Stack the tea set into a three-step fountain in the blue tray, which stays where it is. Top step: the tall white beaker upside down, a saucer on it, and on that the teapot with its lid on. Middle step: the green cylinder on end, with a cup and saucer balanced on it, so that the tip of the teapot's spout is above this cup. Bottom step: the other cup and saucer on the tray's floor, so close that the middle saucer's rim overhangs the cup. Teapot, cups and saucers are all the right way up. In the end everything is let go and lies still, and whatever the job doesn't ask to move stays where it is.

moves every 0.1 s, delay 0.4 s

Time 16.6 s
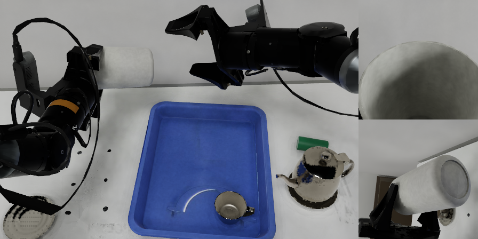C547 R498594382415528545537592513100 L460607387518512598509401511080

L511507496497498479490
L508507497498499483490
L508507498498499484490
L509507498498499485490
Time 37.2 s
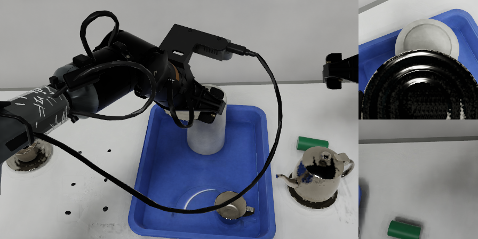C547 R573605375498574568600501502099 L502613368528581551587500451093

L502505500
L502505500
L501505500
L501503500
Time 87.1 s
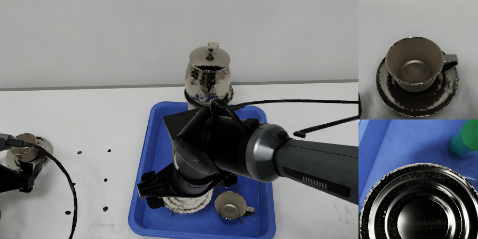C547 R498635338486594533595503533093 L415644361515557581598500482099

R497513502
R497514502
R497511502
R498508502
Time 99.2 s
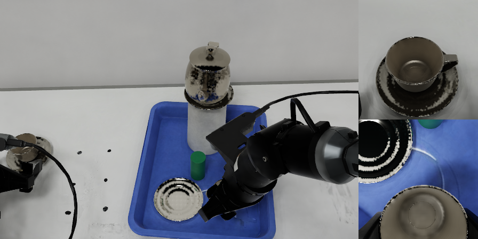C547 R517641337479594528580500560054 L415644361515557581598500482099

R482502500498522500490
R482503500498523499490
R483503501498524499490
R484504502498525500490
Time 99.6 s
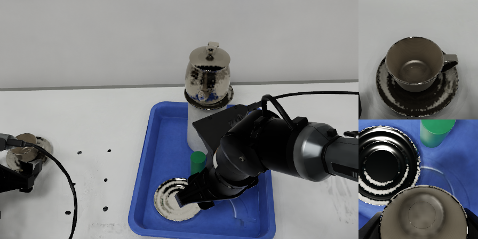C547 R510636338483593532590501544054 L415644361515557581598500482099

R486505504499525500490
R487506505499525500490
R489507509499525499490
R490508511499525499490
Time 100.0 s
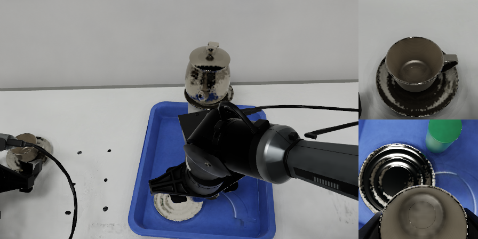C547 R503635339491593535598502520054 L415644361515557581598500482099

R495508508499517498490
R499512506498513498490
R501515505497510498490
R501515506497509498490
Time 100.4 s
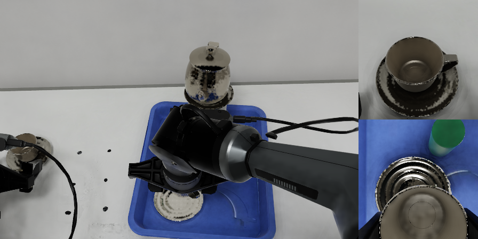C547 R497635341500593536600503492054 L415644361515557581598500482099

R502516503498506498490
R502515500498503498490
R503515499
R503516500
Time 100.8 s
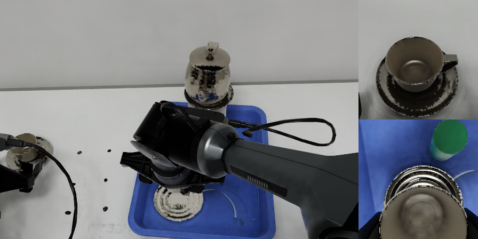C547 R495637344505593536597503477054 L415644361515557581598500482099

R502515500
R503513499
R503511499
R503510499
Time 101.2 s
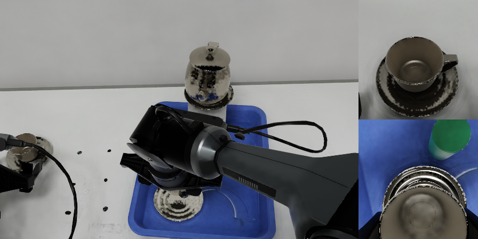C547 R495640344507594534596502473054 L415644361515557581598500482099

R503509499
R503509499
R503508499
R502506500
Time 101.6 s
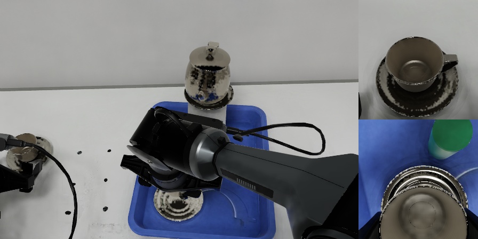C547 R495641344508594534596502473054 L415644361515557581598500482099

R501503500
hold
hold
hold
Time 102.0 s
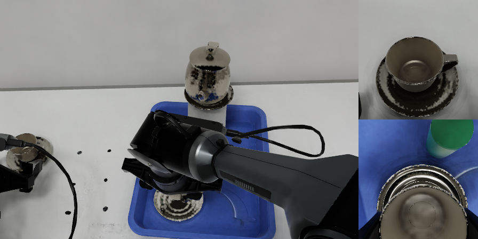C547 R496643344509594533596501473054 L415644361515557581598500482099

R500504501 L500505506
R500508501 L500509512
R500512500 L501513519
R501513500 L501514524
R501512500 L501514523
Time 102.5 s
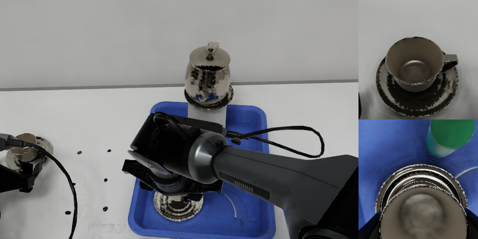C547 R496643344509594533596500474054 L415644361515557581598500482099

R500509501 L501513521
R500507501 L501512517
R500505501 L501510515
R500503501 L501508511
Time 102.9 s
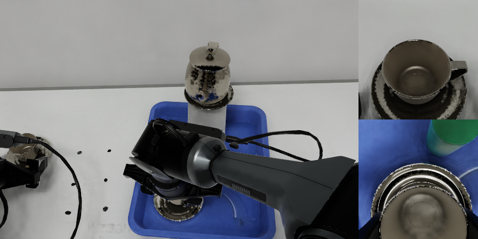C547 R496647344509594533596500474054 L416649367515557581598499482099

L501506509
R501501500500500500517 L500503506
R501501500500500500517 L500501504
R501502500500501500512 L499501502
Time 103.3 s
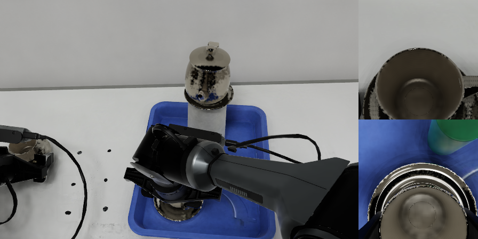C547 R496649344509594533596500474054 L416652372515557581598499482099

hold
hold
hold
hold
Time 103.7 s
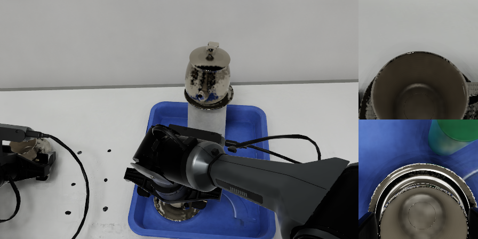C547 R496649344509594534597501474070 L417653373515557581598499482099

hold
hold
hold
L500500500500500500479
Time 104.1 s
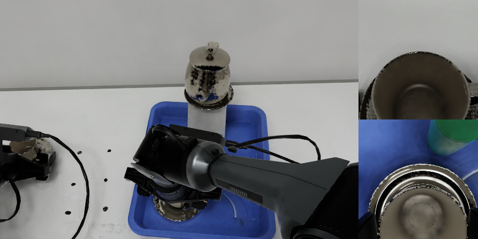C547 R496649344509594534596501473070 L416654374515557581598499482099

L500500500500500500479
L500500500500500500486
L500499500500500500486
L500500500500500500486
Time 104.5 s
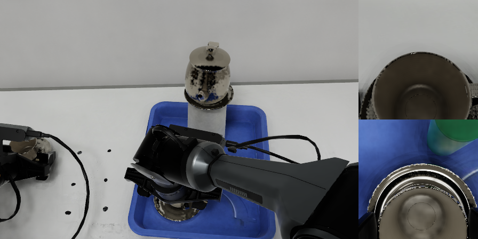C547 R496649344509594533596501473070 L416654374515557581598500482093

L500493500
L500488500
L500484500
L501482500
L502481501
L502482501
L502483500
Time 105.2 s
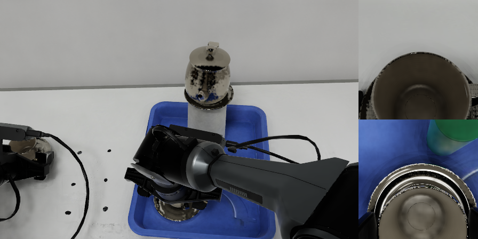C547 R496649344509594533596501473070 L416653373514559580599500483093

L502483500
L502484500
L502487499
L502490499
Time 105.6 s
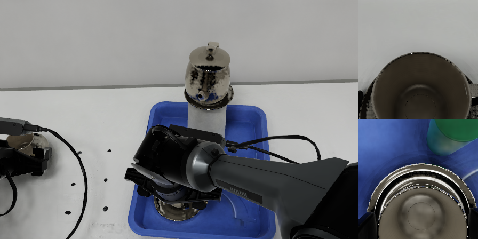C547 R496649344509594533596501473070 L416650374514559580599500483093

L502492499
L502493499
L502493500
L502494500
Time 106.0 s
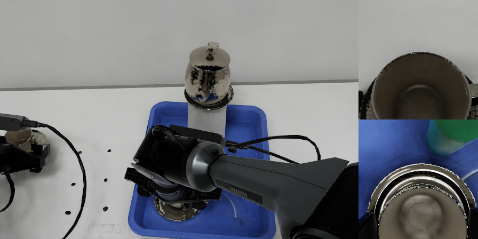C547 R496649344509594533596501473070 L416647374514558580599500483093

L501495501
L501497500
hold
hold
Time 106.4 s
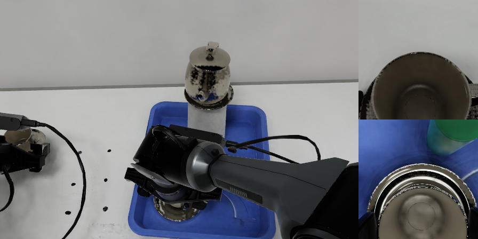C547 R496649344509594533596501473070 L416647374514558580598500483093

hold
hold
R500494499
R500489498
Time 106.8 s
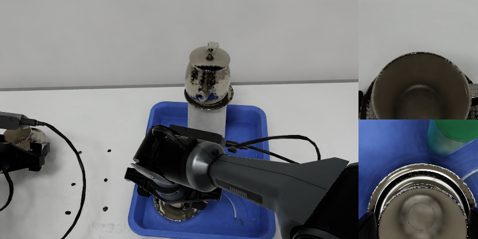C547 R496649344509594533596501473070 L416646373514558580598500482093

R499484498
R498478497
R498472496501497501500 L507497497500501500490
R498467496502494501500 L515493494
R501468496503489500500 L527489489500503500490
R506473494503485499500 L533487485500504500490
R507480494503485498500 L529490486500503501490
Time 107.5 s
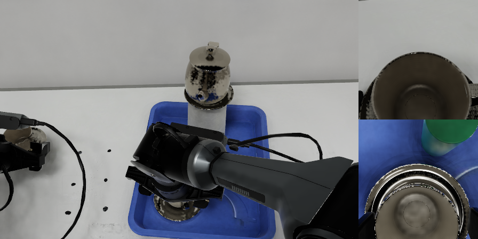C547 R497647344510594533596500472070 L417646373515558581598500482093

R511481497504484499500 L530492485499503501490
R514479500504484499500 L532493484499504501490
R518477502504484499500 L535493482499504500490
R514481504504488499500 L525497486499503500490
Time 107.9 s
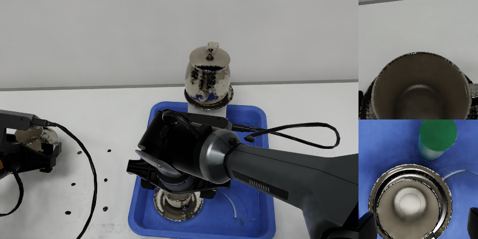C547 R499639342508593536598499482070 L426642370518557580598499478093

R519481505503489500511 L525497486499503501490
R525480505503488500511 L528497485499504501490
R532477506503487500505 L535495482499505501490
R523481505502491501500 L526498486499503501490
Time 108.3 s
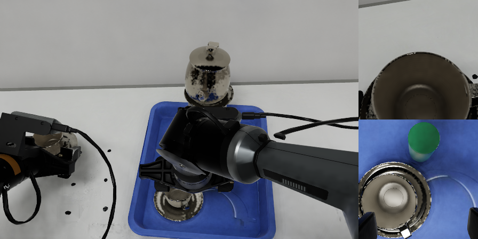C547 R505633341503592539600497499070 L439638364524556579596499472093

R523482505502492502507 L526499485498503501490
R526482505502493502507 L528499484498504501490
R532480506503493502500 L534498481498506501490
R523483506503494502500 L525499486498504501490
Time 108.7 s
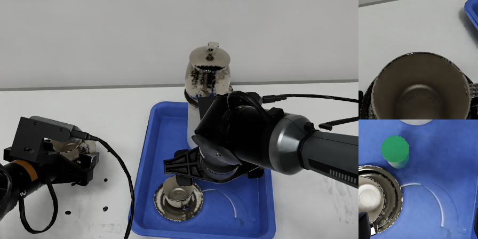C547 R513629343501591541599495509081 L448636360527556578594500467093

R523483506503495503507 L526499485499504501490
R526483506503495504507 L529499483499505501490
R532481508504496504500 L535499480498506501490
R523484507504497503500 L526499485498505501490
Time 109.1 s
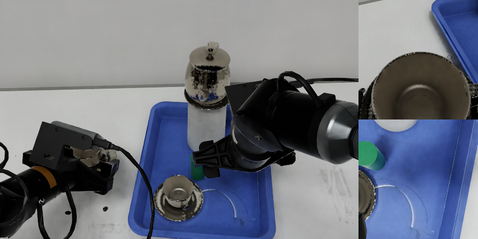C547 R524624345498591542599495515087 L458634355532556576592500462093

R523483507504497503506 L526500485498505501490
R526482507505498504506 L528501483498505501490
R531480508505498504500 L533500481499506501490
R523483507505499503500 L525501485499505502490
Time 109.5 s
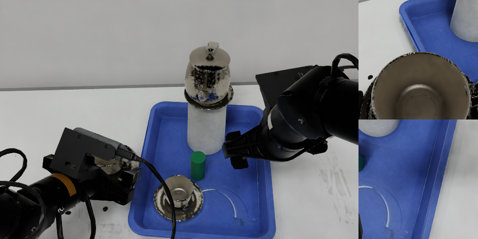C547 R534621347495590543598497519093 L469633350537556574589500455093

R519485507505498503500 L521502487499504501490
R516487506505499503500 L518502489498503501490
R515487506505499503500 L518501490498503501490
R512487505505500503500 L516501492499503501490
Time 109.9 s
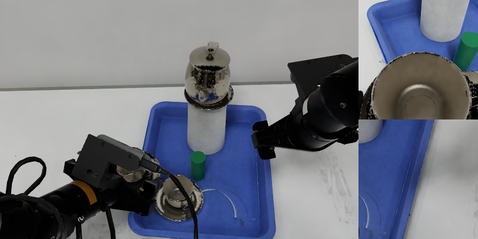C547 R543617348492589546598498520099 L479632345542556571586500449093

R509488505505499502500 L514500495
R506490504504499502500 L510499498500502501490
R504490504504499502500 L509499499
R504490504504500502500 L508500498
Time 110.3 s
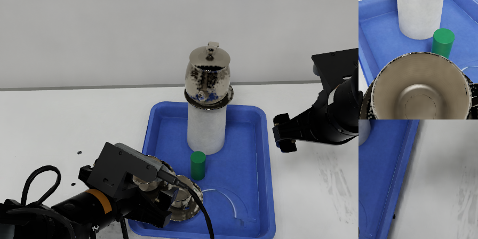C547 R550614350491587548598499520099 L485632340545557569584499446093

R504490504504500502500 L509501497499501500490
R505490504504500502500 L509501497499502500490
R504490504504500502500 L508501498
R502491504503500502500 L506501500
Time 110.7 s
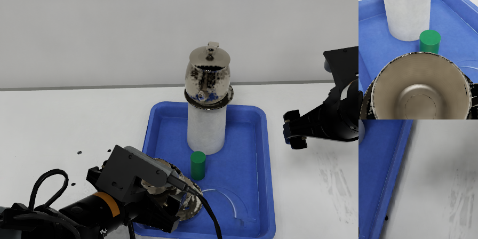C547 R553613350491587549598499520099 L489632339546556568583500444093

R500492503503499502500 L504501501
R498493503503499502500 L502502501
R497493503503499501500 L502503501
R497493503503500501500 L502503501
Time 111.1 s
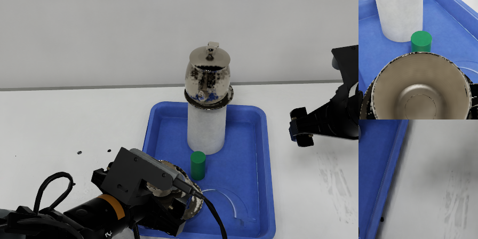C547 R555612351490586550598499520099 L491631338548556568582500442093

R497493502503500501500 L502503501
R497493502503500502500 L501503501
R498495502 L500503500
R499498501 L500503500
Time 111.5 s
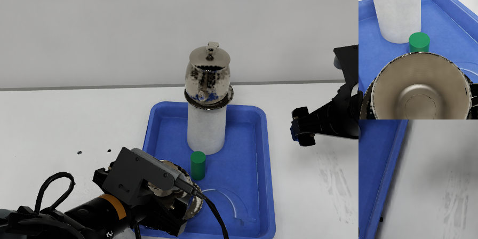C547 R555612351490586550598500520099 L491631338548556568581500442093

L500502500
hold
hold
hold
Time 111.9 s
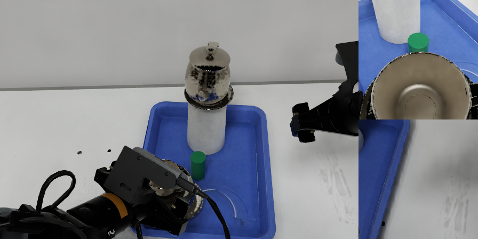C547 R555610352489584553598501520099 L492631338548557567581500442093

hold
L504500507
L509500513
L514500521
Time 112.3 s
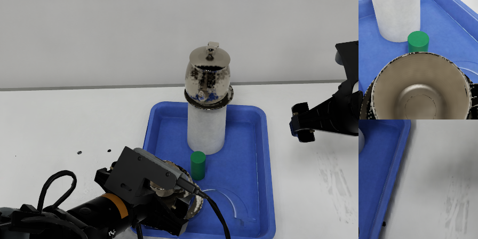C547 R555610352489584553598501520099 L492632338548557567581500442093

L516500525
L516501527
L515503528
L514505526
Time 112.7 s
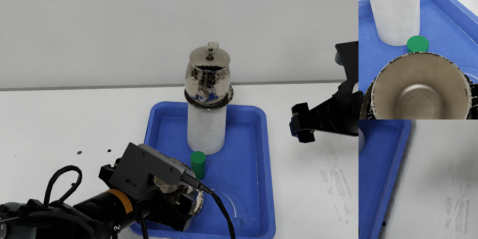C547 R555610352489584553598501520099 L494632340548557567581500442093

L513506524
L506504516
L504504515
L504505515
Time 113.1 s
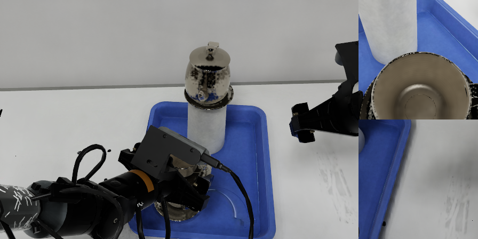C547 R555610352489584553598501520099 L501632349549557567581499441093

L503504513
L502505511
L500505509
L500505509
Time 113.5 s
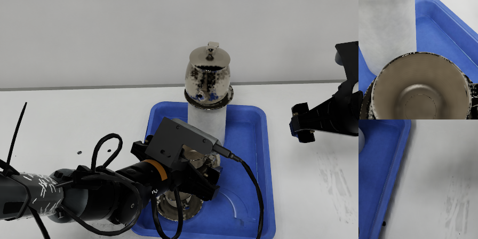C547 R555610352489584553598501520099 L505634354548557566581500441093

L499503507
L499503506
L499504505
L499504505
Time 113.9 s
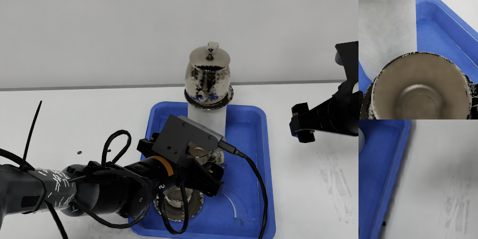C547 R555610352489584553598501520099 L507637357548557566581500441093

L498503505
L497504504
L497504503
L497503502
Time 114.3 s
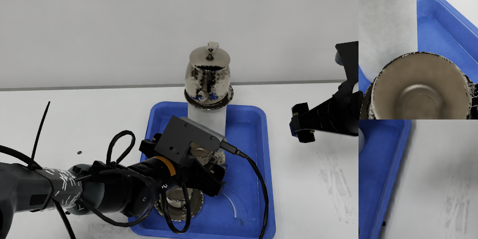C547 R555610352489584553598501520099 L507638358548558566581500441093

L496503502
L496504501
L496504501500499500514
L496503501500499500507
